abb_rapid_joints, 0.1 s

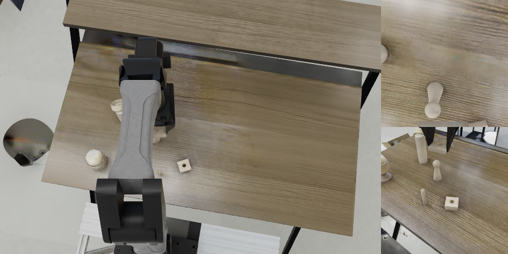R joints 10 99 81 -71 0 -3, 267 44 110, 1 0 -100, 23 -97 0, 40. Camera 67 -74 969, 25 5 -97, 18 -98 0
MoveAbsJ [9.9,98.8,80.6,-71.3,0.0,-3.4], vmax, fine, tool0;
g_MoveTo 39.6;

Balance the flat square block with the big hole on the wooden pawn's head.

MoveAbsJ [10.0,98.8,81.0,-73.2,0.0,-3.0], vmax, fine, tool0;
g_MoveTo 27.9;
